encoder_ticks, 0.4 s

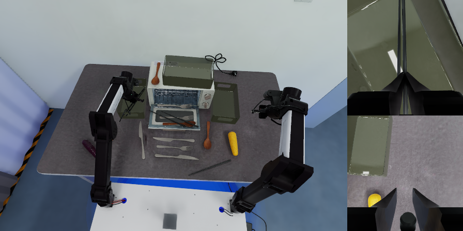R joints -20 96 93 -59 -10 -18, 390 -421 208, 49 0 -87, -2 -100 0, 24. L joints -4 143 131 -61 3 20, 549 257 44, 28 -8 -96, -40 -92 -4, 5. Camera -90 8 939, 52 0 -85, 4 -100 2
1815,3139,3102,1381,1939,1844,24,2006,3674,3541,1349,2084,2277,5

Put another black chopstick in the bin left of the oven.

1815,3139,3102,1381,1939,1844,24,2007,3667,3492,1401,2091,2271,0
